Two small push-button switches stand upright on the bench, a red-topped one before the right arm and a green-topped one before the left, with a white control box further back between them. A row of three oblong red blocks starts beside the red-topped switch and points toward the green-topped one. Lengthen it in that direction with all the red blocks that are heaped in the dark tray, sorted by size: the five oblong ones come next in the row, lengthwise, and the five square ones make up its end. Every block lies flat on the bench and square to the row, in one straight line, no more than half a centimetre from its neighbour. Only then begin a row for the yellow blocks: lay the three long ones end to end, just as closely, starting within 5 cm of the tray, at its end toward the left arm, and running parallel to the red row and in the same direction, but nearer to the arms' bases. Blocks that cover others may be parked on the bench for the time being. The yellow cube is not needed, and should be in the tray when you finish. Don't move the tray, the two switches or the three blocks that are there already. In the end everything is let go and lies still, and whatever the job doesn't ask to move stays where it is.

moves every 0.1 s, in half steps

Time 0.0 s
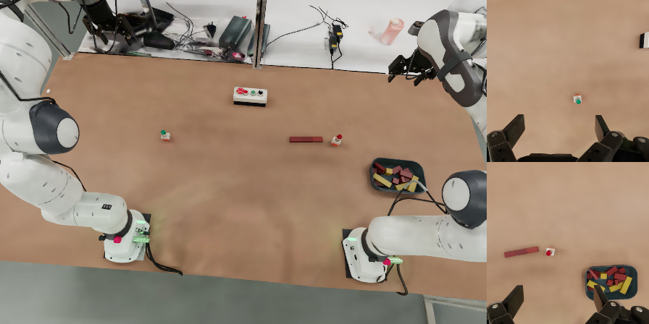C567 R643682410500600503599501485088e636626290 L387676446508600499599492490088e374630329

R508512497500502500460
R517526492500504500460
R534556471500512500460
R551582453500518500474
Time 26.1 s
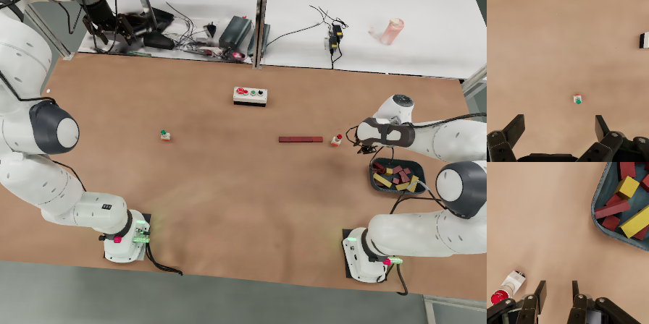C567 R640767385499600496529496404037e635627296 L387676446508600499599492490088e374630329

R678480419510480498500
R676482418510478498500
R671488420510480498500
R668494421508480497500
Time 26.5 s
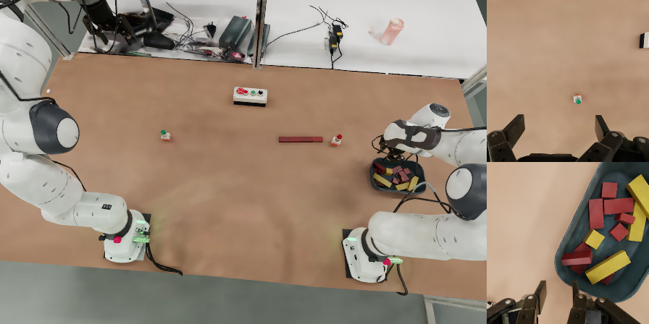C567 R666766376497600497537498407037e639626290 L387676446508600499599492490088e374630329

R642506431507484494500
R617516442507486494500
R580530461505488493500
R559546476505490493500
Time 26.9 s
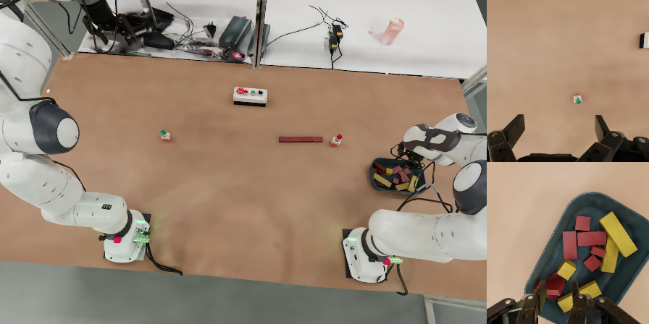C567 R683768369497600499540500408037e642626289 L387676446508600499599492490088e374630329

R537548486503492493500
R525544489502492495500
R513528486502494495500
R507512484502494495500
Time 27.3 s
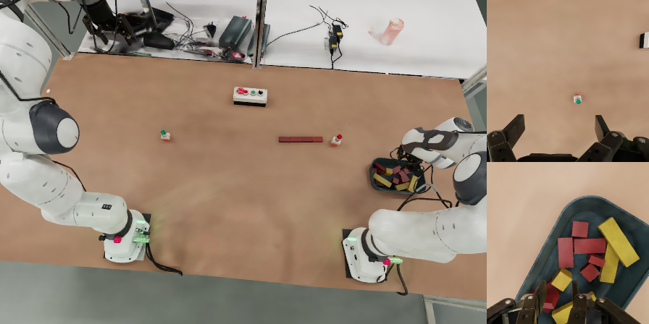C567 R685773368498600498541499409037e644627294 L387676446508600499599492490088e374630329

R508502486504494495500
R508500486504494495500
R508500486504494495500
R508500486504494495500
R508500486504494495500
R508500486504494495500
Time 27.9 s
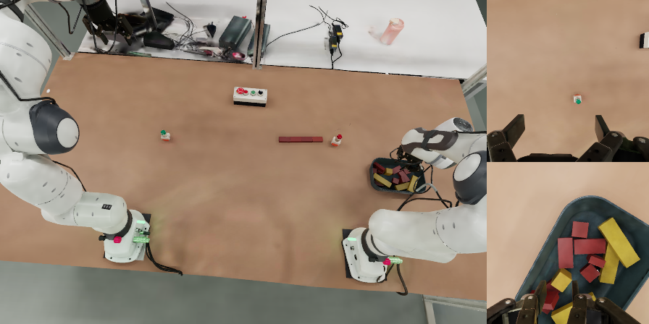C567 R685773368498600499542499409037e644627294 L387676446508600499599492490088e374630329

R506500485504496495500
R504498486
R502494490
R500490496
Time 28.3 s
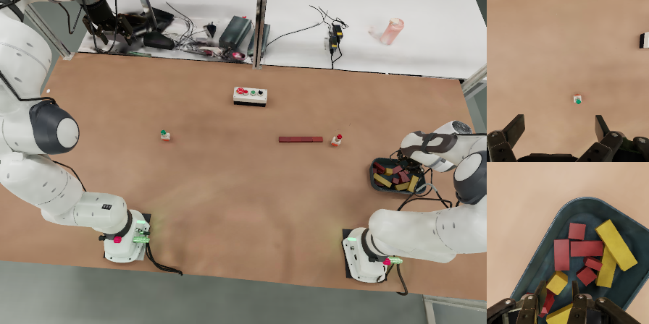C567 R686774367500600499543500410037e644627294 L387676446508600499599492490088e374630329

R498488499
R498490499
R498494499
hold
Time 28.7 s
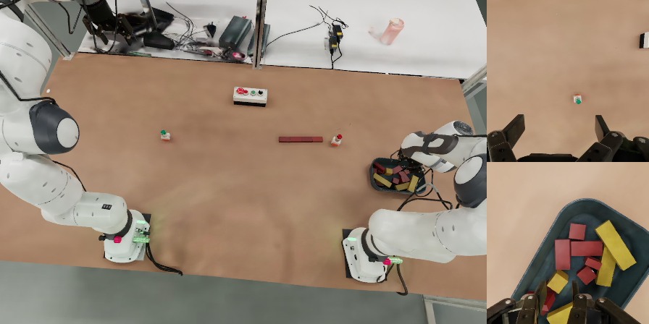C567 R686773367500600501543501410037e643627292 L387676446508600499599492490088e374630329

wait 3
R501508503
R500514504498500499500
R501518507
R500520509499500497500
R502526510500500496500
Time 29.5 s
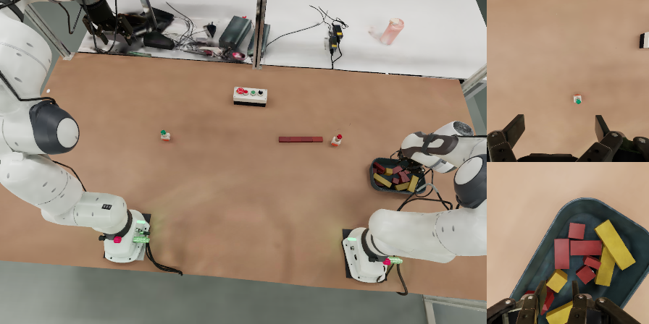C567 R686773366500600501544500410037e643627292 L387676446508600499599492490088e374630329

R501532512501502494500
R501536512503502493500
R501538513503504493500
R501540513503504493500
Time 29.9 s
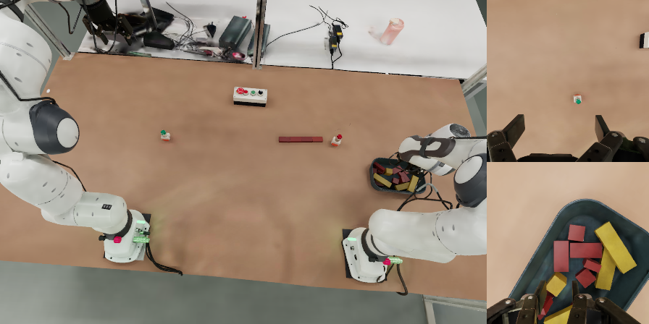C567 R687775366504600502544501410037e644627292 L387676446508600499599492490088e374630329

R501540513501504492500
R500540515501504492500
R500540515501504492500
R500540515503504493500
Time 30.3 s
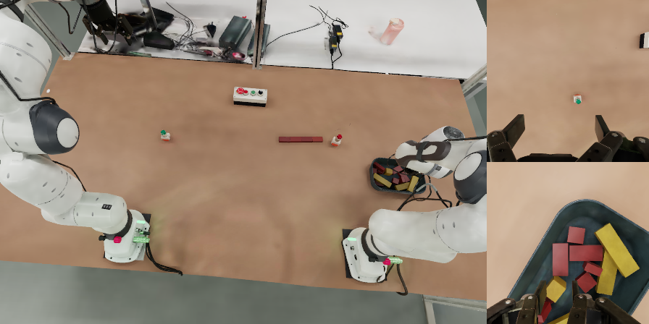C567 R687778366508600504544500410037e645627295 L387676446508600499599492490088e374630329

R500540515503502493500
R503540514503502493500
R503540514503504493500
R503540512503504493500
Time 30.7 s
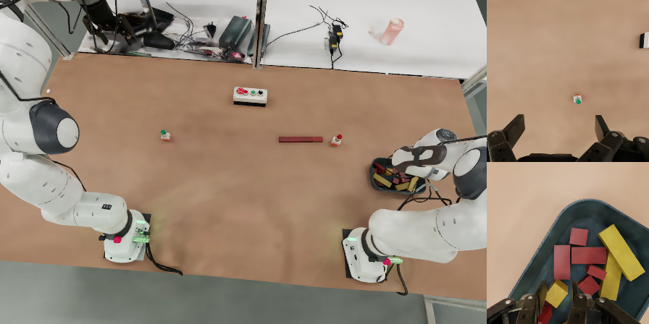C567 R687780367512599505545499411037e646628297 L387676446508600499599492490088e374630329

R506540511502504495500
R507540510504504495500
R507540510503504497500
R504540511
